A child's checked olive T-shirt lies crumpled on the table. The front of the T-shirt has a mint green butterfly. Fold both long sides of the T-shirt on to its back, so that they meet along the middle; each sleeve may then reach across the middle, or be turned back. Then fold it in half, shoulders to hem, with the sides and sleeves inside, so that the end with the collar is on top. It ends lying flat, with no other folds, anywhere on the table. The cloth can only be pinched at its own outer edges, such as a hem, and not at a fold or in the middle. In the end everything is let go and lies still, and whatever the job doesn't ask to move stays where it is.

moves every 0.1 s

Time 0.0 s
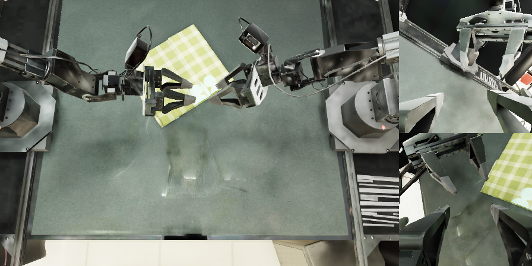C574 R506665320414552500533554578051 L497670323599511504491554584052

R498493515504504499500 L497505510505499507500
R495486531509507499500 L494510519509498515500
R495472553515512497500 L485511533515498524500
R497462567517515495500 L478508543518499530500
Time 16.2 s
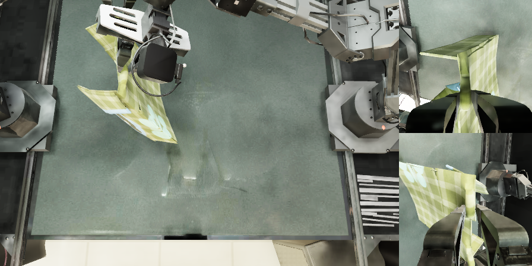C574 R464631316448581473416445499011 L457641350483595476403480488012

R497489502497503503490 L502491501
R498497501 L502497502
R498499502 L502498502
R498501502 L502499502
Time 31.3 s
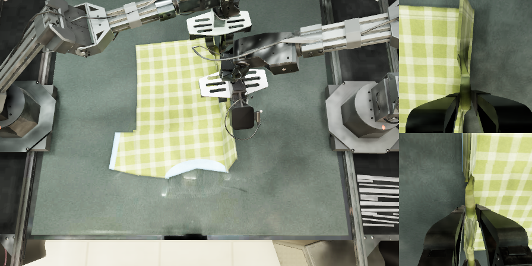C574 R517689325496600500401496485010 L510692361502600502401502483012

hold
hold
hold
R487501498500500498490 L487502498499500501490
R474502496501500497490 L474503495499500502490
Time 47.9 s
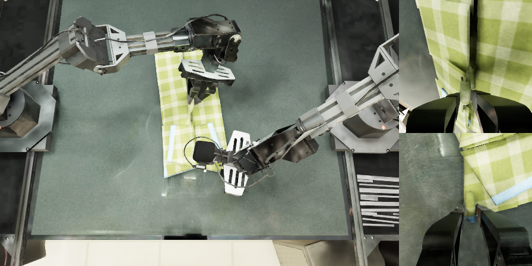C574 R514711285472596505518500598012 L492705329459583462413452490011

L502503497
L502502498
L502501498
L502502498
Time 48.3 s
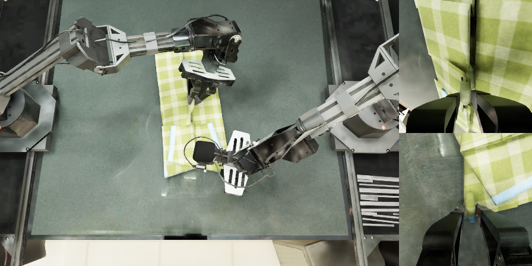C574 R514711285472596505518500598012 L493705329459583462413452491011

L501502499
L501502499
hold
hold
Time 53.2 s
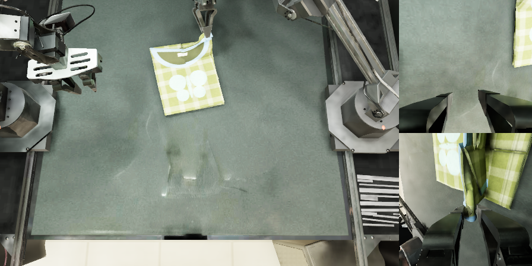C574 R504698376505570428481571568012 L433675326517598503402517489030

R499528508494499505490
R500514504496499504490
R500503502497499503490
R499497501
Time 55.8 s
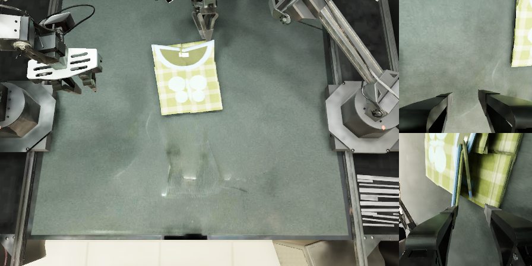C574 R504703378503566425477573564034 L433675326517598503402517489030

hold
hold
hold
R500492503506500500500
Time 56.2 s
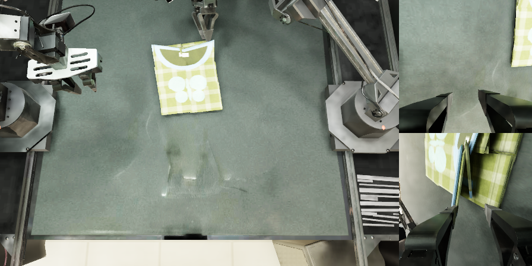C574 R504703378503567426477573565034 L433675326517598503402517489030

R500484506512500500500
R503470500520503504500
R506460492526505507500
R510455476527510513500
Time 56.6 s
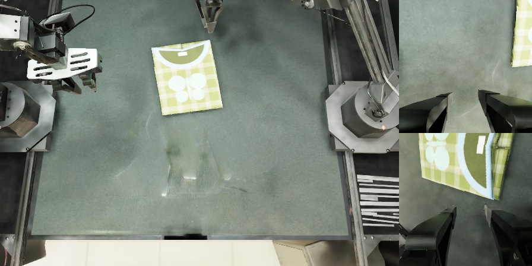C574 R506691379494582444478554581034 L433675326517598503402517489030

R509472476517508510500
R513475469516511514500
R519473461518514517500
R521462454522517523500
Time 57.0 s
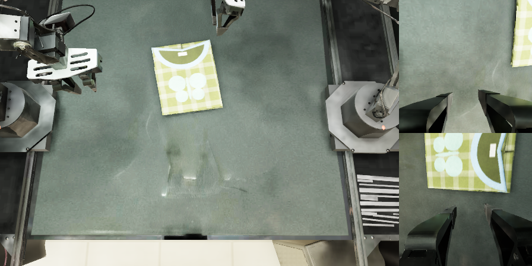C574 R511678368469589468484529595034 L433675326517598503402517489030

R519464453521516521500
R519471457518516519500
R516482467514513514500
R513488474511511511500
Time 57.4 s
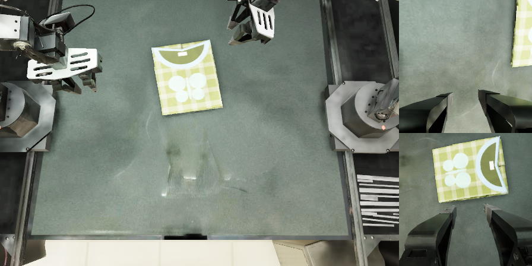C574 R517663354444583496498504600034 L433675326517598503402517489030

R507499486506506505500
R502507494502502500500
R500513500
R499514500499501497500
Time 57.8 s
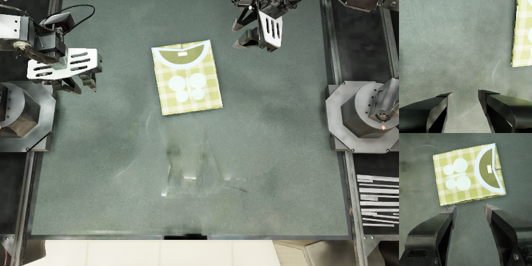C574 R518660352440580501501499600034 L433675326517598503402517489030

R499514500499501497500
R499513500499501497500
R499512499499500497500
R498509499
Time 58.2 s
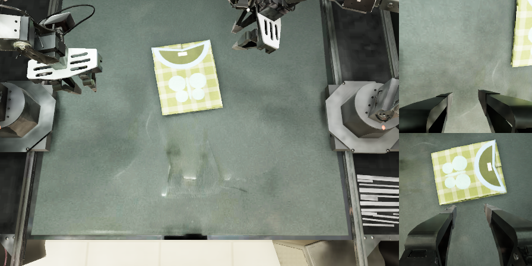C574 R518663352441581501502500600034 L433675326517598503402517489030

R499505500
R499503500
hold
hold
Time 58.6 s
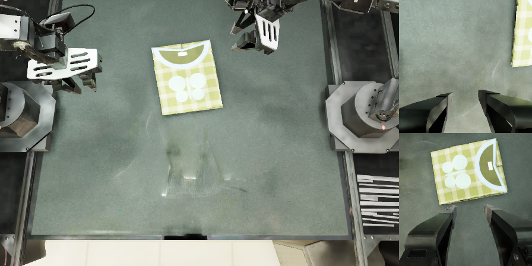C574 R518664352442581501502500600034 L433675326517598503402517489030

hold
hold
hold
hold
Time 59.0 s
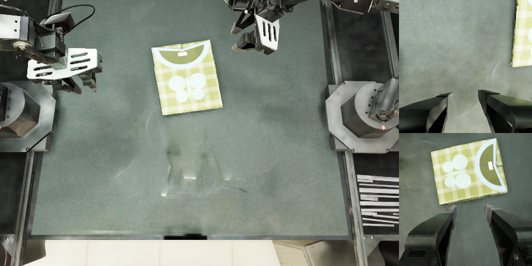C574 R518664352442581501502500600034 L433675326517598503402517489030

hold
hold
hold
hold
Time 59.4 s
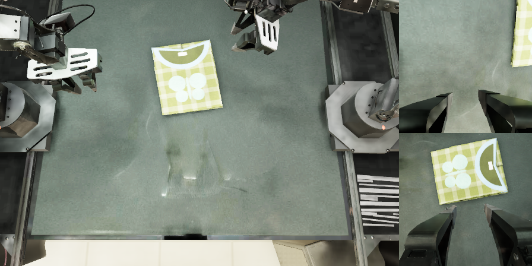C574 R518664352442581501502500600034 L433675326517598503402517489030

hold
hold
hold
hold
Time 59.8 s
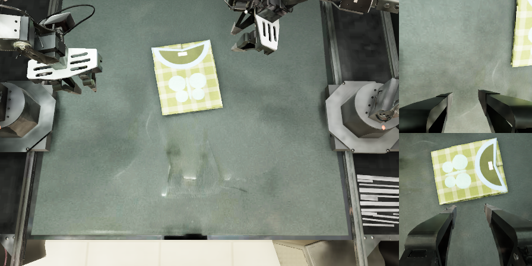C574 R518664352442581501502500600034 L433675326517598503402517489030

done
